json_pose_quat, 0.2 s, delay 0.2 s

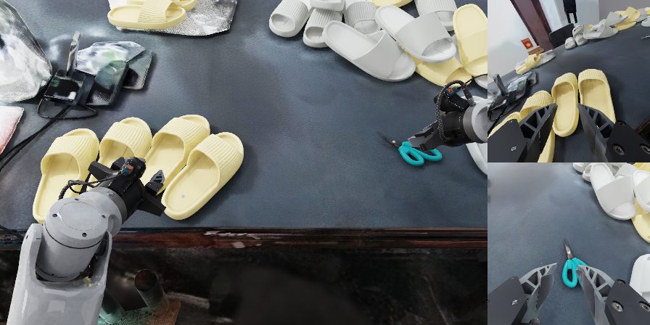R 508 -575 91, 58 10 -81, 27 -96 8, 37. L 571 11 133, 73 -47 -49, -66 -66 -35, 33. Camera 87 -29 756, 57 -18 -80, -30 -95 0
{"right": {"position": [0.508, -0.575, 0.091], "rotation": [0.005, -0.941, -0.143, -0.308], "gripper": 0.037}, "left": {"position": [0.571, 0.011, 0.133], "rotation": [0.041, 0.762, -0.409, 0.501], "gripper": 0.033}}

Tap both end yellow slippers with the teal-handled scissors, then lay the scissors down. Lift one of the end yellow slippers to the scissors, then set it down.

{"right": {"position": [0.503, -0.594, 0.072], "rotation": [-0.006, -0.947, -0.140, -0.290], "gripper": 0.029}, "left": {"position": [0.586, -0.028, 0.121], "rotation": [0.036, 0.752, -0.444, 0.485], "gripper": 0.028}}
